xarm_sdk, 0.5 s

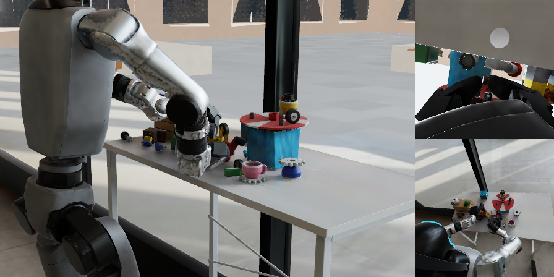R 326 -106 40, 93 -24 -28, 19 96 -19, 6, tips -23 74 121, -22 86 115, -53 38 50. L 362 -2 44, 17 -54 -82, 92 -21 33, 19, tips 20 71 120, 23 95 124, 50 39 48. Camera -589 -1060 372, 65 72 -22, 74 -67 1
right.set_servo_cartesian([325.9, -106.1, 39.6, -146.2, 70.2, -158.9])
right.set_gripper_position(54)
right.move_thumb(-23.5, 74.0, 121.3)
right.move_index(-21.8, 85.8, 115.0)
right.move_middle(-53.4, 37.6, 50.0)
left.set_servo_cartesian([362.3, -1.8, 43.6, 158.2, 27.6, 66.8])
left.set_gripper_position(171)
left.move_thumb(20.5, 70.7, 120.3)
left.move_index(22.7, 95.1, 123.5)
left.move_middle(49.7, 39.1, 47.7)

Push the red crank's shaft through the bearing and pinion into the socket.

right.set_servo_cartesian([325.8, -106.2, 39.6, -146.1, 70.2, -158.8])
right.set_gripper_position(0)
right.move_thumb(-23.4, 74.5, 121.0)
right.move_index(-22.0, 86.4, 115.2)
left.set_servo_cartesian([361.7, -1.9, 43.5, 158.7, 27.9, 67.0])
left.set_gripper_position(303)
left.move_thumb(21.1, 67.3, 121.1)
left.move_index(23.2, 96.6, 124.0)
